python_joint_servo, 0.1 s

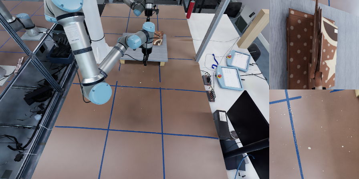R joints 51 -71 120 -106 123 -119, 450 -325 230, 0 1 -100, 19 98 0, 37. L joints -49 -108 -97 -141 -138 -78, 461 220 193, -2 -57 -82, -2 -82 57, 12. Camera 418 -1121 1002, -4 57 -82, 100 7 0
right.servo_j([0.882, -1.239, 2.095, -1.858, 2.146, -2.084])
right.gripper.move(0.037)
left.servo_j([-0.853, -1.880, -1.696, -2.461, -2.409, -1.368])
left.gripper.move(0.012)

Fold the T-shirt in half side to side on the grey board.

left.servo_j([-0.849, -1.876, -1.680, -2.482, -2.405, -1.369])
left.gripper.move(0.000)
